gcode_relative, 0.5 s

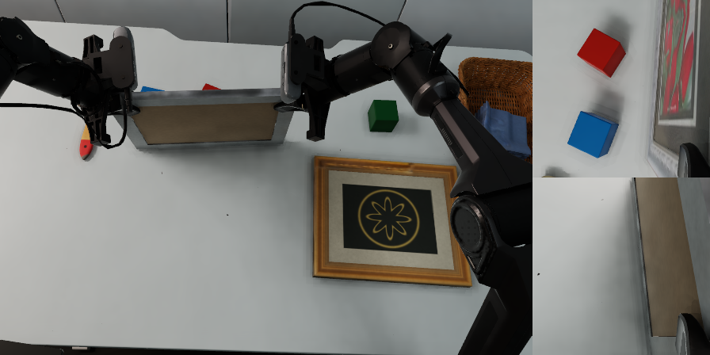R 435 -62 216, 15 62 -77, 98 0 18, 16. L 415 182 223, 24 -46 -86, -97 -16 -18, 16. Camera 3 1 852, 42 -5 -91, 0 -100 6

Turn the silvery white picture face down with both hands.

T1 G91 G1 X-86.8 Y-10.2 Z12.7 A0.8 B0.5 C3.9 S0.0
T2 G91 G1 X-82.0 Y-8.3 Z12.1 A-0.1 B0.4 C-3.1 S0.0
